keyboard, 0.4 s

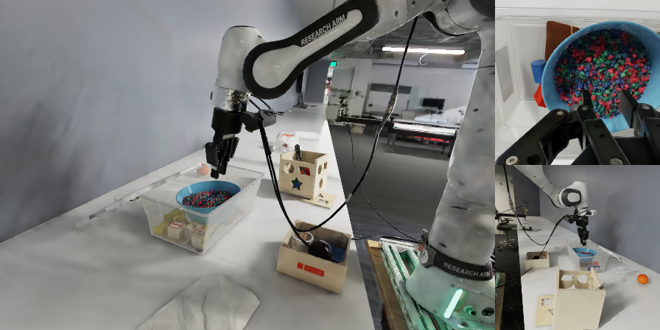R -58 221 636, -12 99 6, -39 1 -92, 34. Camera 366, 3 29 96, 100 -9 0

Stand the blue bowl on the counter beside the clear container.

> d33 f8 w38 k14 e15 j1
